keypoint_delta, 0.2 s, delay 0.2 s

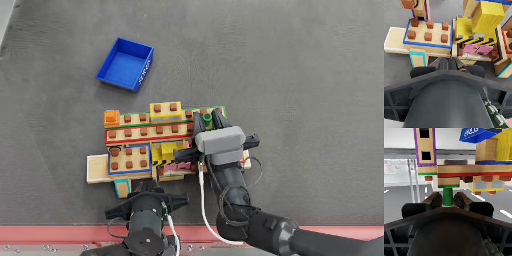R 51 629 354, -23 11 97, -97 -2 -23, 18. L -68 752 249, -4 67 74, 98 -11 16, 0. Camera 840, 3 88 47, 100 -3 0

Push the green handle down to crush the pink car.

R495492500490488500499490500 L514510497494489510493485512
